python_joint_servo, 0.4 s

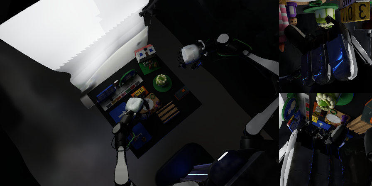R joints -14 -39 81 -99 56 28, 407 -290 161, -43 44 -79, -71 -70 0, 25, tips 40 97 67, 43 46 73, 23 74 5, 38 72 -9, 49 71 -26. L joints 34 -72 82 57 -35 -15, 393 23 61, -66 -64 -40, 70 -72 0, 9, tips 35 -90 71, 34 -52 73, 17 -76 7, 31 -76 -4, 42 -79 -24. Camera 215 248 1392, 21 -19 -96, -68 -74 0
right.servo_j([-0.252, -0.682, 1.408, -1.725, 0.971, 0.490])
right.gripper.move(0.025)
right.move_thumb(0.040, 0.097, 0.067)
right.move_index(0.043, 0.046, 0.073)
right.move_middle(0.023, 0.074, 0.005)
right.move_ring(0.038, 0.072, -0.009)
right.move_little(0.049, 0.071, -0.026)
left.servo_j([0.589, -1.259, 1.432, 0.993, -0.604, -0.266])
left.gripper.move(0.009)
left.move_thumb(0.035, -0.090, 0.071)
left.move_index(0.034, -0.052, 0.073)
left.move_middle(0.017, -0.076, 0.007)
left.move_ring(0.031, -0.076, -0.004)
left.move_little(0.042, -0.079, -0.024)

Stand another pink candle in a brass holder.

right.gripper.move(0.028)
right.move_thumb(0.040, 0.096, 0.067)
right.move_index(0.043, 0.046, 0.072)
left.servo_j([0.623, -1.279, 1.446, 0.940, -0.620, -0.212])
left.gripper.move(0.000)
left.move_thumb(0.035, -0.090, 0.072)
